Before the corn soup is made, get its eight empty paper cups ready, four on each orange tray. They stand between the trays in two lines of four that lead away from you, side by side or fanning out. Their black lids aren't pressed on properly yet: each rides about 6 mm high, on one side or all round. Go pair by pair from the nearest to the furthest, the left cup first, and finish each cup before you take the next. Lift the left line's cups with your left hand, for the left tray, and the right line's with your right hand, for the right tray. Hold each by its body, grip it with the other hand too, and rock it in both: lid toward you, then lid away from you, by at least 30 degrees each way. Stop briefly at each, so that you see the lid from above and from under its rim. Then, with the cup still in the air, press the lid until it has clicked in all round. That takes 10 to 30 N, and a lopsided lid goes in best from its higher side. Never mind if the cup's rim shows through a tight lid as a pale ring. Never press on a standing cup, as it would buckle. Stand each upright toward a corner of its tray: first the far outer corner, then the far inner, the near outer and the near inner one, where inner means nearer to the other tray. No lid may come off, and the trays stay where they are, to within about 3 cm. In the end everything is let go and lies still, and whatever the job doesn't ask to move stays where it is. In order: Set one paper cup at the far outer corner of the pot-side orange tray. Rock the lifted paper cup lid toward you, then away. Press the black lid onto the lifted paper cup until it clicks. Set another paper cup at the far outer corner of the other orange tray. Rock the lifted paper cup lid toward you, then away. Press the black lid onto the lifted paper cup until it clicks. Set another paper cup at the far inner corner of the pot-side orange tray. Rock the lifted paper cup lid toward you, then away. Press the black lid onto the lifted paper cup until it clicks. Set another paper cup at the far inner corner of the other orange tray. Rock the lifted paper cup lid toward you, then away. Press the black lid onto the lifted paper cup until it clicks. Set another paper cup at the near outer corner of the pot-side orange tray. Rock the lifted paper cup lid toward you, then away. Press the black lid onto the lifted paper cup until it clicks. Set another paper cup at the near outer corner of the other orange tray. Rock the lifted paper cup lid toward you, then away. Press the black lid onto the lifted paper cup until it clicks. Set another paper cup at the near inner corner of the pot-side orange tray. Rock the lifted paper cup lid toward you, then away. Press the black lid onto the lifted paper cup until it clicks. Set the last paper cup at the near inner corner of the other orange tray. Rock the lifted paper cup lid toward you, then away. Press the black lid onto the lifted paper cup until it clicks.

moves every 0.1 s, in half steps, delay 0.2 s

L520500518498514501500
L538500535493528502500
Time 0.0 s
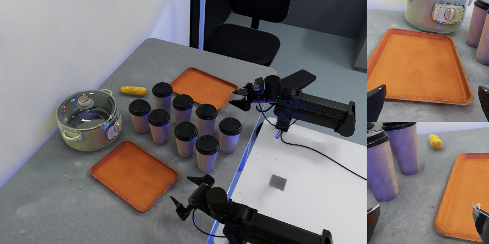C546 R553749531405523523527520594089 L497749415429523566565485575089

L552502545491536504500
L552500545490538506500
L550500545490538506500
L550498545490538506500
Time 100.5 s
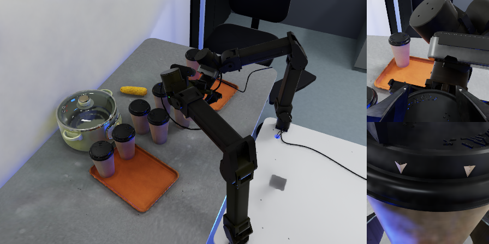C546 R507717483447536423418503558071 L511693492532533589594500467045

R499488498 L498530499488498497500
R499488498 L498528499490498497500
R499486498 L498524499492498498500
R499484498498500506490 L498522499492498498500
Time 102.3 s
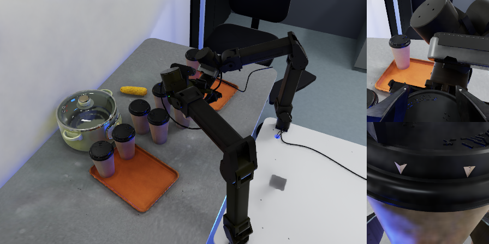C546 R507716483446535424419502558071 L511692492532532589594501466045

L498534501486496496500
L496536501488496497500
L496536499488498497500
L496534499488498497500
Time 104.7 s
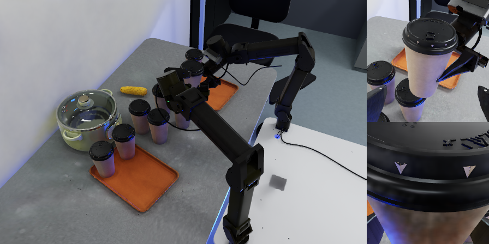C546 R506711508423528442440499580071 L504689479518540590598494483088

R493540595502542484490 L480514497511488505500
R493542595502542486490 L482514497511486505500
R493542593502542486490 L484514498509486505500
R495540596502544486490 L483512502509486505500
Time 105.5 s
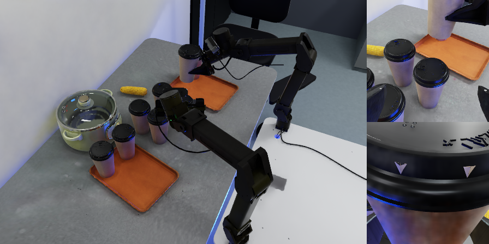C546 R504711537407529476475500597071 L498707477501541591600495500088

R498542599500544485490 L484510506511486505500
R498546599500544485490 L484512506511486505500
R500550599498544485490 L483512508511486505500
R500558598497544487490 L483510508511486505500
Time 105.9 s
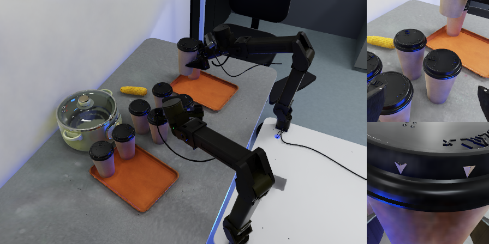C546 R502712550405529491491500600071 L496714476494540591600496508088

R501562596497544487490 L483510508511488505500
R500570591499544487490 L483512508509488505500
R501580587498544485490 L483512508509488505500
R504592578498544485490 L483512508511486505500
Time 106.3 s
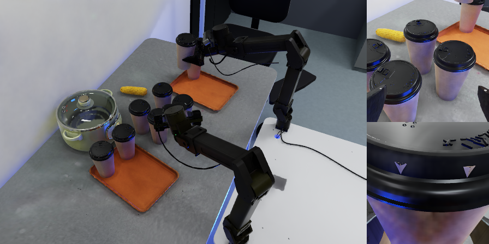C546 R501715563405529508509501600071 L493722477487540591599497516088

R504598569497546487490 L481512507511486505500
R506604555497546487490 L481512509511486505500
R504606545497546487490 L481510509511486505500
R506608537499544487490 L481512507511486505500
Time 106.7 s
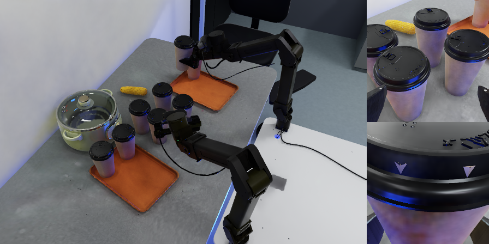C546 R498727574409530528530503595071 L491731477478540589597498525088

R509608534499546487490 L483510510512488503500
R514606533499546487490 L483512510512488503500
R514606533499546487490 L483510510511486505500
R518604532499546487490 L483510510509486505500
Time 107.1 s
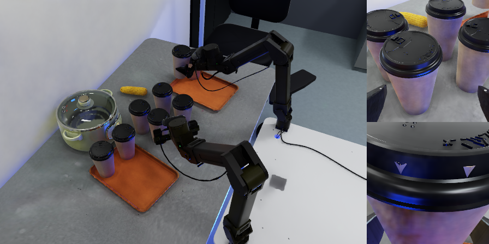C546 R496741576415530543546504589071 L488739477471540587595498532088

R522596527499542487490 L483504510511488505500
R525580523500536485490 L485496508512492503500
R527564522500528485490 L485496508512492503500
R530554521500520485490 L487496509512490503500
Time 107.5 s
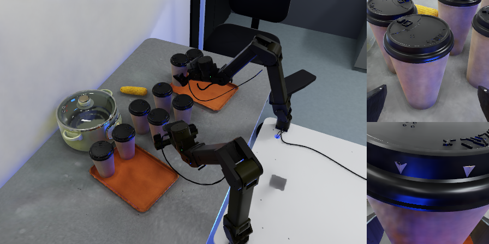C546 R494753578423531556560505580071 L487746478465540585592499539088

R528550518502516486490 L488500507509490505500
R529548516500516484490 L490488508509494505500
R529546514500516484490 L490484508512496503500
R529544514500516484490 L492486508512496503500
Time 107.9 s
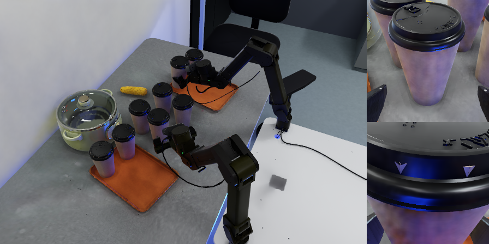C546 R494755578424530557561505579071 L485749478461539583590499543088

R529544516500516484490 L492490508510494503500
R529546516500516484490 L490488508510494503500
R531546515500516484490 L489488509510496503500
R531544515500516484490 L492486508510496503500
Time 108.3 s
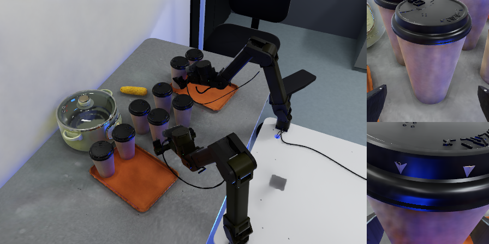C546 R494755578424530558561505579071 L484752478458539582589500545088

R531544517500516484490 L495480509510498503500
R529542516500516484490 L496476507510498503500
R529542514500516484490 L496476507510500503500
R529542514500516484490 L496476507510500503500
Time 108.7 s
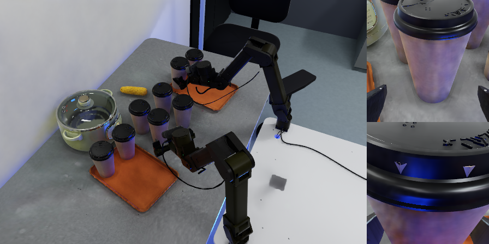C546 R494756578424529558561505579071 L484753478457539581588499547088

R529542516500516484490 L496476507510500503500
R525532513500512485490 L498482506508500502500
R516518509501508490490 L499486504
R509508505502506494490 L499490504
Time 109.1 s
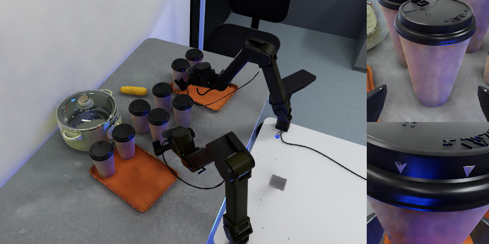C546 R496759579427533560565503576071 L483752478456537582588499547088

R505504504 L499496502
hold
hold
hold
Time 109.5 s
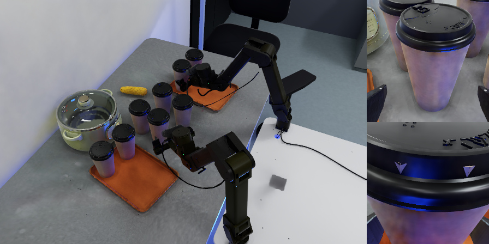C546 R498761580430534563567501574071 L483750479456535583588499547088

hold
R500500500500500500518 L491514516
R500500500500500500518 L485528533
R500500500498500499515 L481538540
L481536540
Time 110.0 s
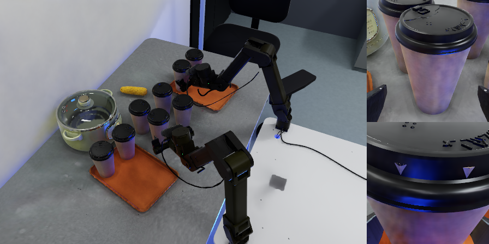C546 R498761580430535563567501574079 L482752481456535583588499547088

R519490482 L480534542
R539478465 L480534542
R550470454 L479532538
R552470454 L478528534
